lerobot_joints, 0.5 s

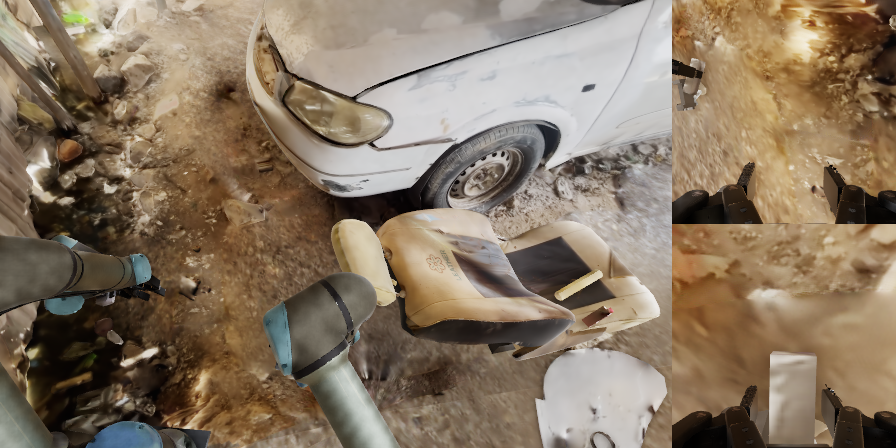R joints 129 -23 103 -179 -95 44, 391 126 -111, 16 2 -99, 8 100 4, 55. L joints 113 -61 119 -145 -114 15, 443 548 152, 11 -40 -91, -15 90 -41, 58. Camera -51 -57 1171, 63 4 -78, 7 -100 0
{"right_j1.pos": 128.8, "right_j2.pos": -22.5, "right_j3.pos": 102.8, "right_j4.pos": -178.7, "right_j5.pos": -95.1, "right_j6.pos": 43.7, "right_grip.pos": 63, "left_j1.pos": 113.5, "left_j2.pos": -61.0, "left_j3.pos": 119.4, "left_j4.pos": -144.9, "left_j5.pos": -114.4, "left_j6.pos": 15.1, "left_grip.pos": 66}

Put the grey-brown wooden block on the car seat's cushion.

{"right_j1.pos": 128.8, "right_j2.pos": -21.7, "right_j3.pos": 102.4, "right_j4.pos": -179.0, "right_j5.pos": -95.1, "right_j6.pos": 43.7, "right_grip.pos": 18, "left_j1.pos": 113.5, "left_j2.pos": -61.0, "left_j3.pos": 119.4, "left_j4.pos": -144.9, "left_j5.pos": -114.4, "left_j6.pos": 15.1, "left_grip.pos": 66}
